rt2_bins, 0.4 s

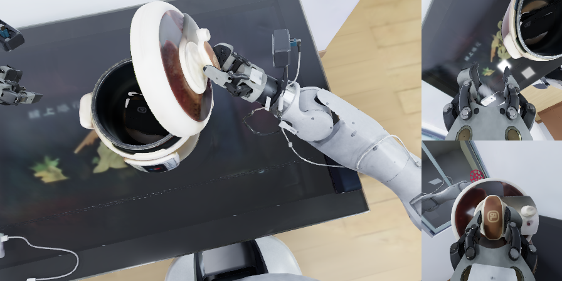R 512 -25 400, 50 80 34, 84 -33 -44, 48. L 571 368 325, 25 -24 -94, -70 -71 0, 49. Camera 237 35 919, 23 -5 -97, -22 -98 0

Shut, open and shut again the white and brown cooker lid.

0 135 188 116 40 137 126 187 128 128 128 128 128 128 149
